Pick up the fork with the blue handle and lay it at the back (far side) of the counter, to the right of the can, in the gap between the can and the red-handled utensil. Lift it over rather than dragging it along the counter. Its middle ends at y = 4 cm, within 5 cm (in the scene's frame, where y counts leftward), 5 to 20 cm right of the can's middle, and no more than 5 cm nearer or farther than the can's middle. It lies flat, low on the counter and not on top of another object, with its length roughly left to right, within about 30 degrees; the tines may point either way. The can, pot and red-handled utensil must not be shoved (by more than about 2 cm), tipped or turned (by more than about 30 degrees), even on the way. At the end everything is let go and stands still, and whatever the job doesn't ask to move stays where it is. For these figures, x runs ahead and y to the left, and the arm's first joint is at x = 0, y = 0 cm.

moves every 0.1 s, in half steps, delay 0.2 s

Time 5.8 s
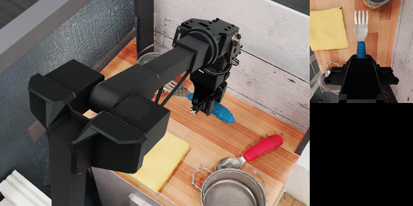C553 R522634348500600498438499421022

R505562506
R500548502
R500530502
R500518500
R500514500498502500524
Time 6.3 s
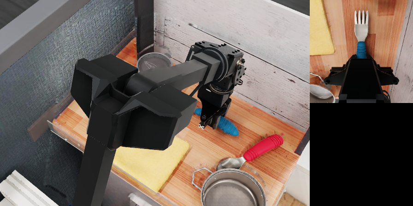C553 R525648350500600498440498420022

R498514500498500500524
R498512500500502500519
R498512500
R500510502
R500510502
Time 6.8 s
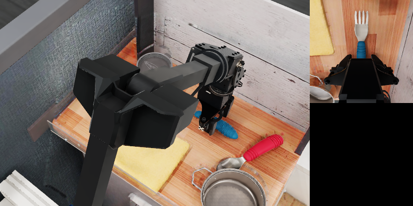C553 R525649350500600497440498420045

R498508500
R498506498
hold
hold
hold
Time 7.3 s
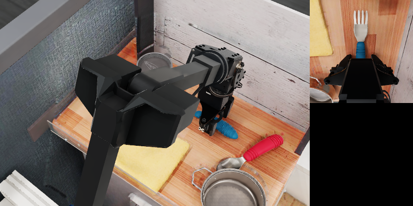C553 R526650351500600498440498420045

R498478500500498500510
R498458498500498500510
R493426489500500500506
R486402481
R484408480
R483430476
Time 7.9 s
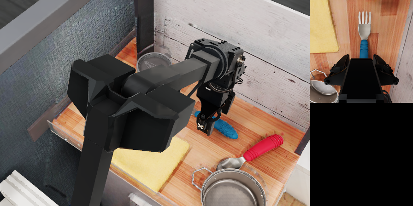C553 R524643349499600495440495420055

R488460483
R495482493
R495494494
R495496494
R496494496
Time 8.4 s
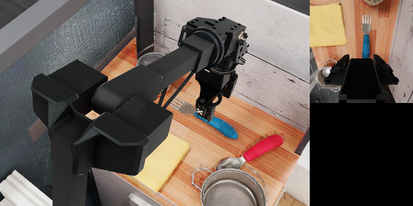C553 R523631347501600499440500420055

R498494496
R498496496
R500496498
hold
hold
hold
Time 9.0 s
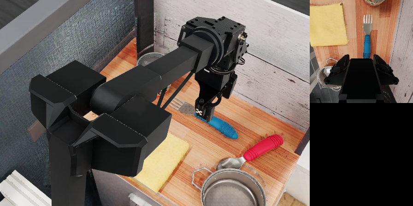C553 R523631346501600498440499420055

hold
hold
hold
hold
hold
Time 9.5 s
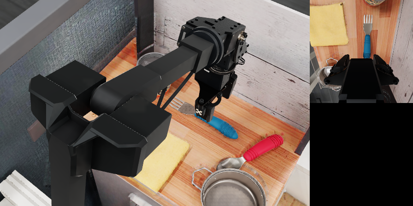C553 R523631346501600498440499420055

hold
hold
hold
hold
hold
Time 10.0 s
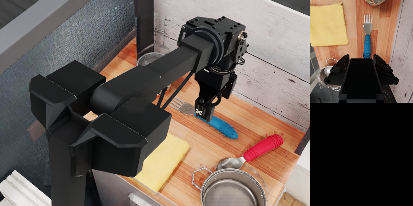C553 R523631346501600498440499420055

done
